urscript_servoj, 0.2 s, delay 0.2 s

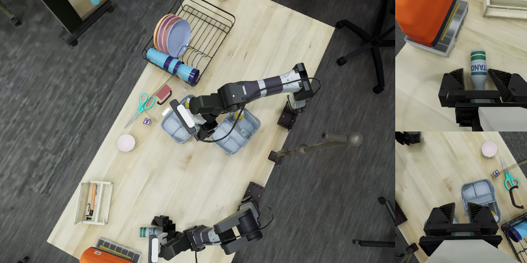R joints 39 107 106 -56 -11 -17, 350 88 211, 28 49 -83, 87 -50 0, 36. L joints 50 103 42 18 19 17, 322 542 24, 69 33 -65, 43 -90 0, 73. Camera 239 257 1244, 9 -16 -98, -90 -45 -1
servoj([0.6885, 1.8740, 1.8418, -0.9761, -0.1947, -0.3054]) # right
rq_move(157) # right
servoj([0.8786, 1.8019, 0.7258, 0.3178, 0.3270, 0.2899]) # left
rq_move(54) # left

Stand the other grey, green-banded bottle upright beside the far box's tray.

rq_move(158) # right
servoj([0.8810, 1.8055, 0.7257, 0.3156, 0.3339, 0.2941]) # left
rq_move(168) # left
